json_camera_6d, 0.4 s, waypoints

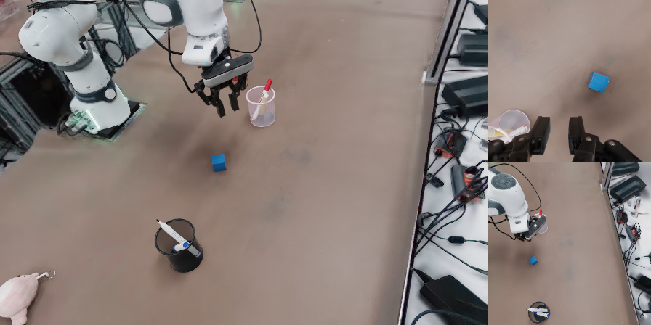R -43 -144 908, 15 64 75, -88 43 -20, 22. Camera 738, -12 -66 -74
{"arm": {"position": [-0.043, -0.144, 0.908], "rotation": [0.453, 0.630, -0.631, -0.879, 0.435, -0.196], "gripper": 0.022}}

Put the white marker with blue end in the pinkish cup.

{"arm": {"position": [-0.098, -0.031, 0.798], "rotation": [0.626, 0.532, -0.570, -0.768, 0.547, -0.333], "gripper": 0.028}}
